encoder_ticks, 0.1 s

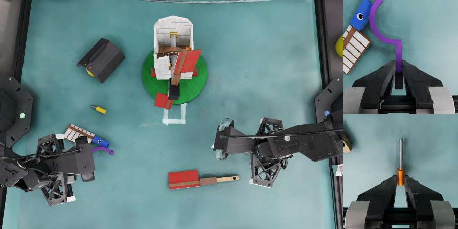R joints 19 5 43 5 48 28, -101 -219 20, -1 -9 -100, 98 -21 1, 9. L joints -39 -7 52 18 38 -67, -136 242 37, 7 -21 -97, -97 -25 -2, 8. Camera -165 -11 786, 22 2 -98, 1 -100 -2
2259,2110,2533,2106,2595,2365,9,1602,1968,2641,2249,2482,1285,8

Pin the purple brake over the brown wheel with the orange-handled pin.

2257,2080,2520,2099,2625,2375,0,1600,1946,2625,2238,2502,1301,0
